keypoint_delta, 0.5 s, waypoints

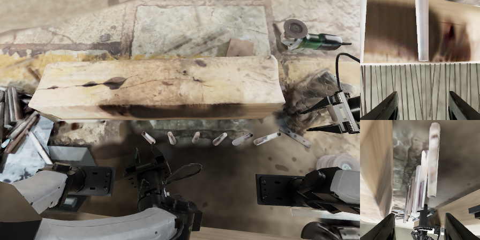R 343 461 125, -59 80 -5, 22 10 -97, 45. L -105 474 48, -25 53 81, -96 -1 -29, 46. Camera 533, -2 96 27, 100 2 0

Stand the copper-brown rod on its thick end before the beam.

R500500500500500504500500495 L501494497506504500497502498
